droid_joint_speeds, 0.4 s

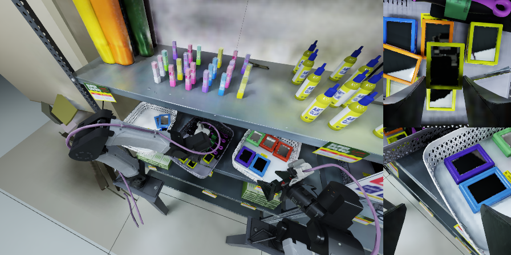R joints -2 13 23 -38 -42 -19, 163 -209 151, 68 65 -34, 69 -72 0, 87. L joints -56 78 40 -22 -25 -38, 206 98 50, 61 -14 -78, -20 -98 2, 41. Camera -120 1 700, 58 22 -79, 35 -94 0

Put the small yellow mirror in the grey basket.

[0.01, -0.01, 0.00, -0.01, 0.01, 0.01, 0.01, 0.00, 0.00, 0.00, -0.01, 0.00, -0.01, 1.00]
